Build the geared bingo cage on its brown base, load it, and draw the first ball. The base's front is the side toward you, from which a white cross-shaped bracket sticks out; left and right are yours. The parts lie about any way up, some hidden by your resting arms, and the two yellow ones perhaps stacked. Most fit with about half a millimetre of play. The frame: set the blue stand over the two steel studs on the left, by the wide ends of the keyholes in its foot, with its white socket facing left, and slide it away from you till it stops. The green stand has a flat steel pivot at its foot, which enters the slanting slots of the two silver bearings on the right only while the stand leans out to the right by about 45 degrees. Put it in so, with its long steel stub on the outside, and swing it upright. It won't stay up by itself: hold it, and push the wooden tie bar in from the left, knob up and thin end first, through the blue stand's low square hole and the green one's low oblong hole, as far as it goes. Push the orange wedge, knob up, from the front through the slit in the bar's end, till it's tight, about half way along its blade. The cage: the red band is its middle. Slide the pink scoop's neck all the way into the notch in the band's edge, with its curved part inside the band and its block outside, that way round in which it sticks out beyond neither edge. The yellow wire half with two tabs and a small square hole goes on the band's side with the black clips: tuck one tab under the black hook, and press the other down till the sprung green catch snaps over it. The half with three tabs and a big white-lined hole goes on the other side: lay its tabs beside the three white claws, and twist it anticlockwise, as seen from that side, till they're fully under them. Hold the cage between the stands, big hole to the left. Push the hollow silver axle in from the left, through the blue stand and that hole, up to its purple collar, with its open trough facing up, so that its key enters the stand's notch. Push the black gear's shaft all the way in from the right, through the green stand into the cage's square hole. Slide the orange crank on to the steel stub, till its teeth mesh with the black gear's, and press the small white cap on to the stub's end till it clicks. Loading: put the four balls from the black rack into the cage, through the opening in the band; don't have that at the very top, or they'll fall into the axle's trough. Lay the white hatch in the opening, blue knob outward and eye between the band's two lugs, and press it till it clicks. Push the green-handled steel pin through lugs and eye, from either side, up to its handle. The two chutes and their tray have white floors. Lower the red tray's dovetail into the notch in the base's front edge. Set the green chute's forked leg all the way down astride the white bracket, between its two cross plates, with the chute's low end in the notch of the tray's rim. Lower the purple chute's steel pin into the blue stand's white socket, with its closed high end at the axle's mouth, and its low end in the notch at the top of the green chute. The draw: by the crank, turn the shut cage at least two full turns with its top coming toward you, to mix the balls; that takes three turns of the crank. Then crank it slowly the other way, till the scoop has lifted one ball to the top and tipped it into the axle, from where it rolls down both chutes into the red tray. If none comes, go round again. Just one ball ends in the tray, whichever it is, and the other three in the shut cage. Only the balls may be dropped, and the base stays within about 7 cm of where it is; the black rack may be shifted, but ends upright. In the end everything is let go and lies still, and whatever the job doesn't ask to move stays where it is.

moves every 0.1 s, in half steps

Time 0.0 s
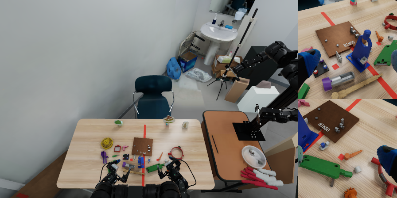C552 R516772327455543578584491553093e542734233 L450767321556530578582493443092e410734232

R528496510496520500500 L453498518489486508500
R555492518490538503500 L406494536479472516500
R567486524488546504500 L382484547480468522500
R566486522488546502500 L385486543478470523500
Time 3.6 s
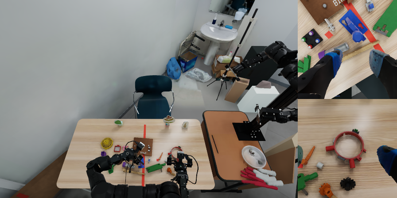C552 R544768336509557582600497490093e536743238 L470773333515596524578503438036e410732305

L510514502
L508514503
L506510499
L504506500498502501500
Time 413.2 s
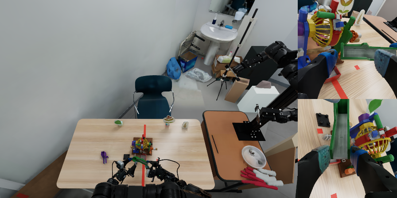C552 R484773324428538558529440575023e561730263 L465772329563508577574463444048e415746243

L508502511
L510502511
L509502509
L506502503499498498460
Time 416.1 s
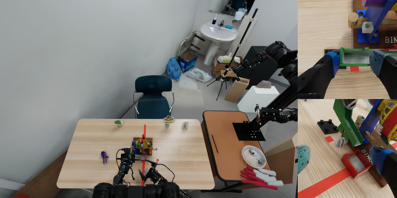C552 R475797328428516568562469573074e540750264 L453793348501570571600503495036e428756261

R473554517493508517500 L501504502
R492522506 L504498503
R504502503
hold
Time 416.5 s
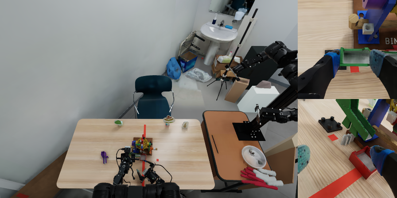C552 R472802329429515569564474572075e532754266 L453793348501570571600503496036e428756262

hold
hold
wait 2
L500506500
L503510501
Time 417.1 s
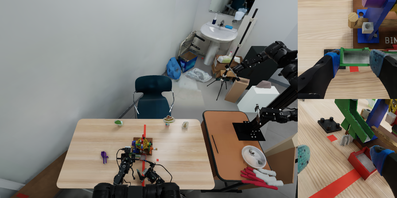C552 R473802330429514569564474572075e532754267 L453794348501571571600503496036e429756262

L503510501502498499490
L503508501
L499506498
L499506498
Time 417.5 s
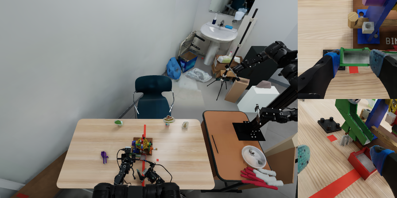C552 R473802330429514569564474572075e532754267 L453795348500570572600503497036e429756262

Le488498504
Le488498504
hold
L495498503
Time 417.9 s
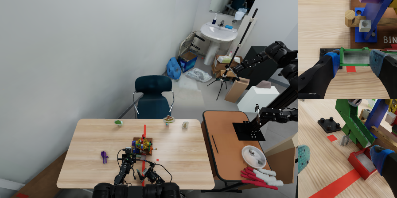C552 R473802330429514569564474572075e532754267 L454795348501570571600501497036e429756262

hold
hold
hold
hold
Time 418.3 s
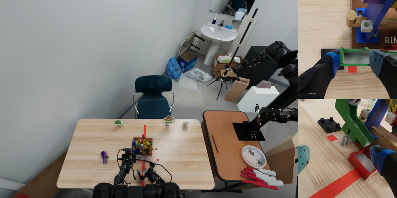C552 R473802330429514569564474572075e532754267 L454795348501570571600502497036e428756262

hold
L498498501
L496498502501500502490
L496498502
L498498501
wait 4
L499504498
L500508496
L502508495
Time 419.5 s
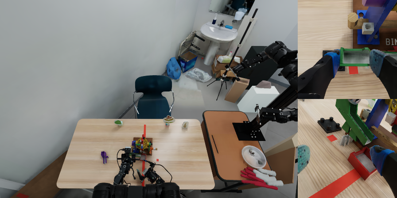C552 R473802330429514569564474572075e532754267 L453795349501569572600502497036e428756262

L503508496
L504510498
L504508498
L502512499
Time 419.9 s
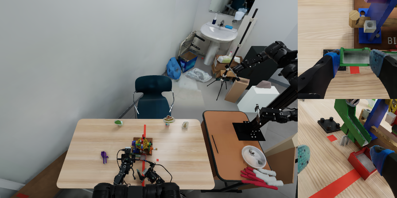C552 R473802330429514569564474572075e532754267 L453796348500569572600503497036e428756262

L500500500
L500500500
hold
L504502498
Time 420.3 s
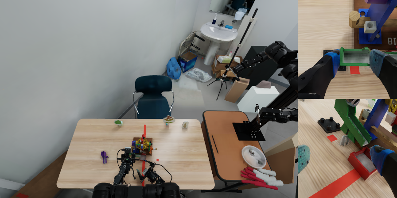C552 R473802330429514569564474572075e532754267 L453796349500569572600503497036e428756262

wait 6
L503500496504500500490
L506500494506500499490
L504504495
L501506497
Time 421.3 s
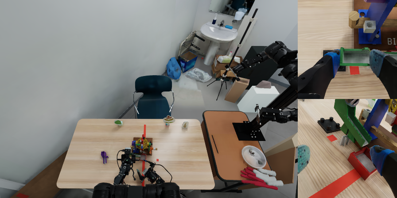C552 R473802330429514569564474572075e532754267 L453796348500567574600503497036e428756261

L502508499
L500500500
hold
hold
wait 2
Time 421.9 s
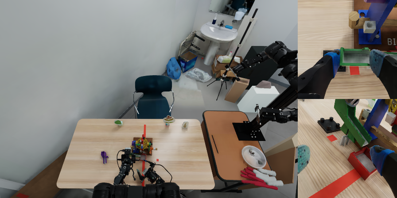C552 R473802330429514569564474572075e532754267 L453796348500567574600503497036e428756261

hold
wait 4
L502500499
L504500495
L505500497
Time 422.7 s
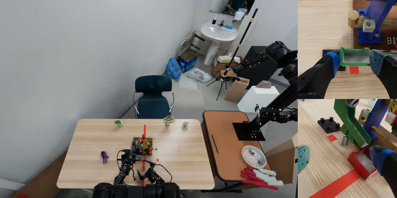C552 R473802330429514569564474572075e532754267 L453796348500568574600503497036e428756261

hold
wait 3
L500502500
L498506501
L500510500
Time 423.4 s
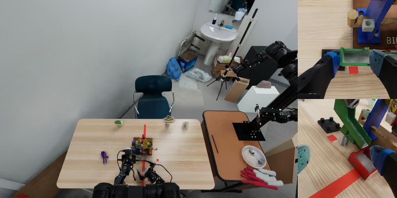C552 R473802330429514569564474572075e532754267 L453797348500567574600503497036e428756261

L500514500
L500514500
L500514500
L500516500
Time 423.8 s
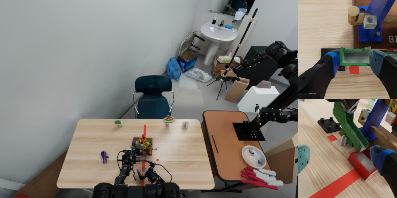C552 R473802330429514569564474572075e532754267 L453799348500567574600503497036e429756261

L500516500
L500516500
L500516500
L500512500
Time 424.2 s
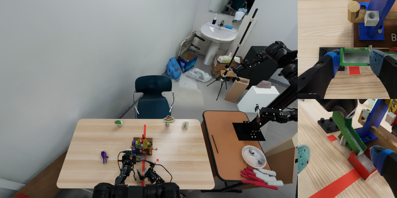C552 R473802330429514569564474572075e532754267 L453802348500567574600503497036e429756261

L500506500e489500506
L500504500e489498506
L500500500500500500490
L500500500
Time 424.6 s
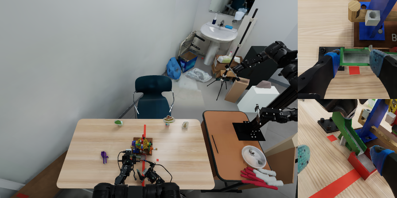C552 R473802330429514569564474572075e532754267 L453802348499567574600503498036e428756262

hold
hold
L498500501500502500520
L500500500500502500520
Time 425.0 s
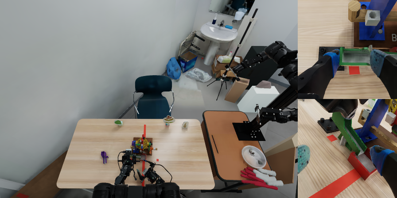C552 R473802330429514569564474572075e532754267 L453802348499567574600503498045e428756262

L500500500500500500517
hold
hold
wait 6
R538478503491508500500 L500484482
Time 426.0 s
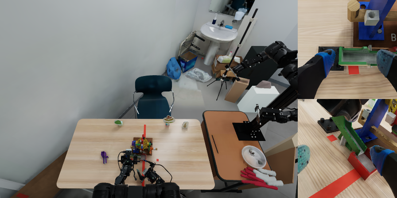C552 R474801330430515569565474572075e534753266 L454802347500568574600502498055e428756261

R578458506483516502500 L497466465
R596444506483518502500 L458464459504494486500
R589444501483518502500 L421470462507488474500
R589442501481518503500 L386480472508482473479
